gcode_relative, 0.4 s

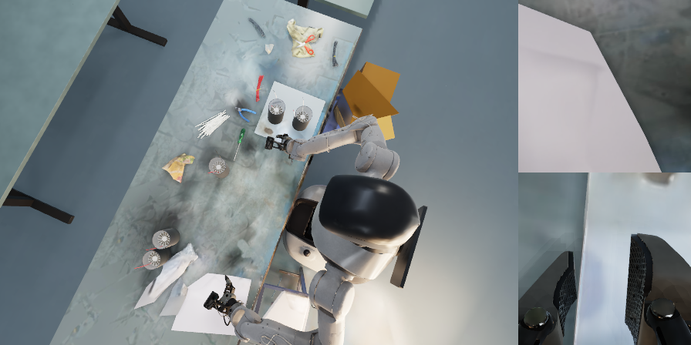R 387 -331 20, 52 -26 -81, 15 -91 39, 27. L 374 504 149, 75 -13 -65, -17 -98 0, 120. Camera 319 90 1424, 7 -14 -99, -92 -39 -1

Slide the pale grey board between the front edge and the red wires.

T1 G91 G1 X0.7 Y-2.0 Z-1.9 A0.0 B0.0 C0.0 S26.2
T2 G91 G1 X0.0 Y0.0 Z0.0 A0.0 B0.0 C0.0 S120.6
